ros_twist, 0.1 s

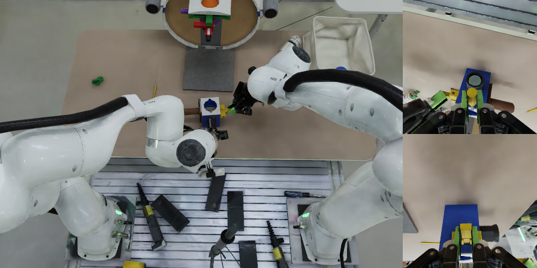R 352 -70 91, -6 50 -86, -99 -11 1, 15. L 232 7 118, 51 -16 -84, -11 96 -25, 13. Camera -245 18 1165, 42 2 -91, 2 -100 -1

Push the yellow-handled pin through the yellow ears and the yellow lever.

right_twist: {linear: {x: 0.000, y: 0.000, z: 0.000}, angular: {x: 0.00, y: 0.00, z: 0.00}}
right_gripper: {position: 0.000}
left_twist: {linear: {x: 0.007, y: -0.084, z: -0.046}, angular: {x: 0.00, y: 0.00, z: 0.00}}
left_gripper: {position: 0.000}
